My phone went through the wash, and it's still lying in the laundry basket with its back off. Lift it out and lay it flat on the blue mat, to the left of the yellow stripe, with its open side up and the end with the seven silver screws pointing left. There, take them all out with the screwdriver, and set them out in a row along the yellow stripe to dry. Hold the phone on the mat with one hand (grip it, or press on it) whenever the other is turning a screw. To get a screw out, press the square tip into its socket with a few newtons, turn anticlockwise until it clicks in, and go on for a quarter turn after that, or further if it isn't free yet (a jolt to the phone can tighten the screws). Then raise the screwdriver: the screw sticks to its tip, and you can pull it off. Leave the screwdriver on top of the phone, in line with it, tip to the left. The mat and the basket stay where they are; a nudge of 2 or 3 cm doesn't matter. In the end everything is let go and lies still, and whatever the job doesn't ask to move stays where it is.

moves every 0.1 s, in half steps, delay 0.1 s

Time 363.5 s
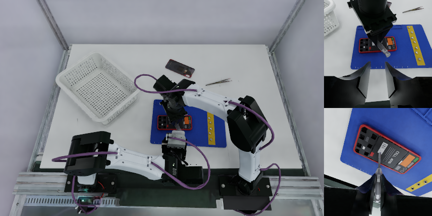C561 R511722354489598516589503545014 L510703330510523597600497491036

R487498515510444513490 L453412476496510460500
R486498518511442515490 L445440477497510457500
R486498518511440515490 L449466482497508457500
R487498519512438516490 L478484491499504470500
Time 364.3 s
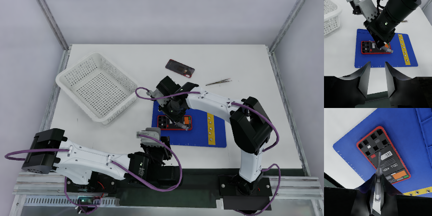C561 R510724356475596514557503582014 L500692326520521596596474486036

R484498518513436518490 L505488497499500494500
R484498518513436518490 L504490498
R484498517513436518490 L504490498
R482500517513436518490 L504490498
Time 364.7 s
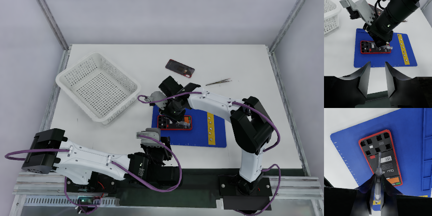C561 R510725358469594510534501594014 L500692326520521596595473486036

R483506515510436517490 L502490499
R483510515507444514490 L502490499
R483514515501454513490 L501490502
R483528510497470508490 L500494500
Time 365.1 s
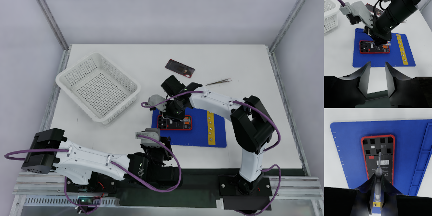C561 R510726359463593506510497600014 L501692326521521595595471486036

R484542508491482504490
R483548510492490502490
R481544516495496503490
R482530513495496504490
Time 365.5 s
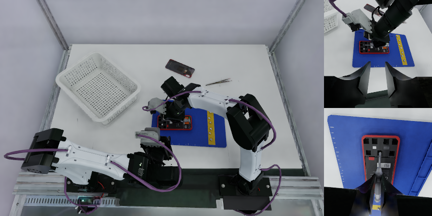C561 R510731359465594501502499600014 L500691326521521595595471486036

R486522509497498504490
R492508506495498504519
R494498505495498503519
R495496504495498503518
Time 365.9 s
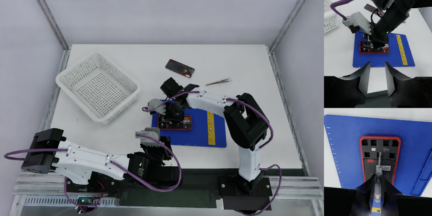C561 R510732359465594501502500600022 L500691326521521595595471486036

R495494503495498503500
R495486503495498503500
R495476503495498503500
R497452504495498503500
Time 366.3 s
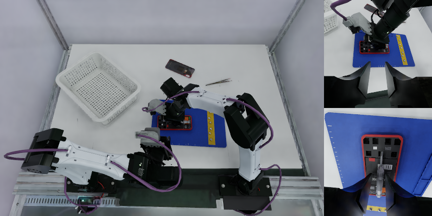C561 R511732358467594500502501600032 L500691326521521595595471486036

R500430504495498503500
R526424499494494505538
R553424495494492507538
R566434491493490508528
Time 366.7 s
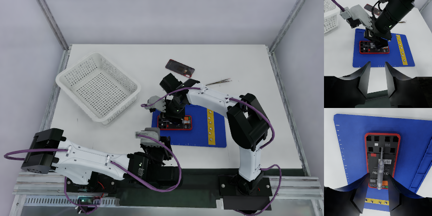C561 R512725358468595499502502600055 L500691326521521595595471486036

R577448490493490508500
R582466481490488507500
R582480477489488505500
R583478479490488507500
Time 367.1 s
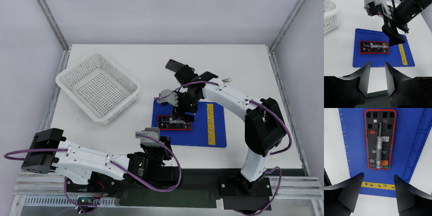C561 R524716360466594500502501600070 L500691326521521595595471486036

R576474482491488509500
R567476482491488509500
R551482482491488509500
R539488484492490506500
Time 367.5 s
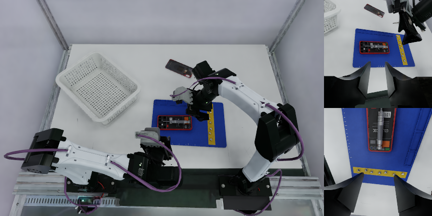C561 R537711360466594500502501600070 L500691326521521596595471486036

R529492486492492506500
R523494492493494508500
R519494493494496507500
R514494496495496509500
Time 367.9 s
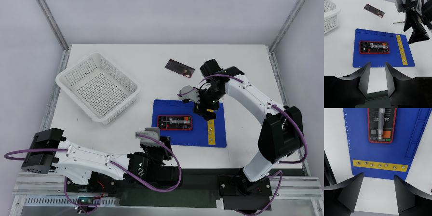C561 R543709360467594500502501600070 L500691326521521596595471486036

R511492495495496509500
R511494495495496509500
R511494495495498509500
R506494495495496509500
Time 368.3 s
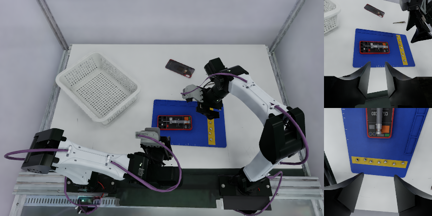C561 R546709361467594501503500600070 L500691326521521596595471486036

R499496494495496509500
R496498491495494509500
R494498492495496509500
R494498492495496509500
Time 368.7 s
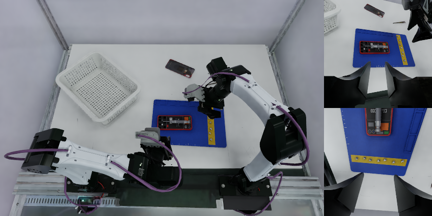C561 R547708361467594501503500600070 L500691326521521596595471486036

R494500492495496509500
R494500492494496507500
R495500494494496507500
R496502495495498504500
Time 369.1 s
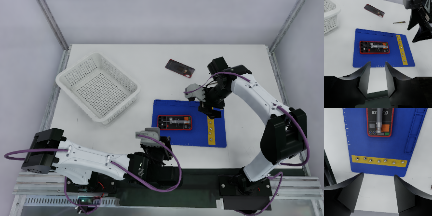C561 R547708360464593500502501600070 L500691326521521596595471486036

hold
hold
hold
hold
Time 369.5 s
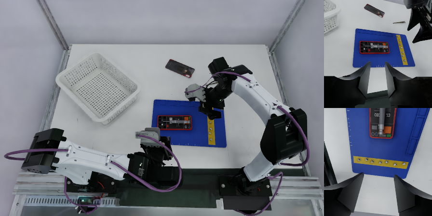C561 R546707360462593499501502600070 L500691326521521596595471486036

hold
hold
hold
hold
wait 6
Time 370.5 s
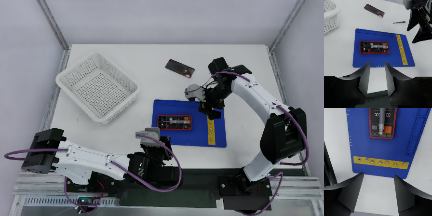C561 R546708360463593498501503600070 L500691326521521596595471486036

hold
hold
hold
hold
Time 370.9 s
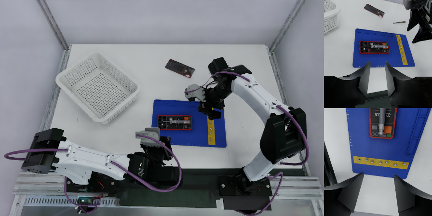C561 R546708360463593498501503600070 L500691326521521596595471486036

done
